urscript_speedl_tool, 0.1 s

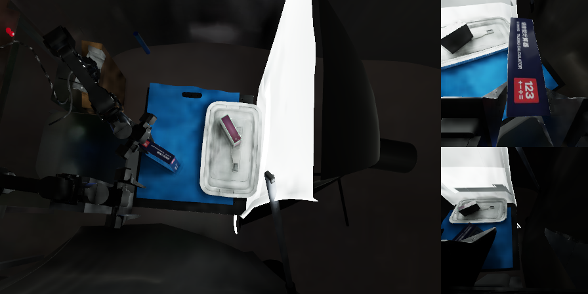R -259 1130 55, 76 64 -11, -14 0 -99, 86. L -263 1268 261, 52 74 -42, -53 -10 -84, 35. Camera 1408, 0 98 20, 100 0 0

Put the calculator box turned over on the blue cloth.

speedl(in_tool([0.000, 0.000, 0.000, 0.00, 0.00, 0.00]), a=5) # right
rq_move(0) # right
speedl(in_tool([0.000, 0.000, 0.000, 0.00, 0.00, 0.00]), a=5) # left
rq_move(36) # left
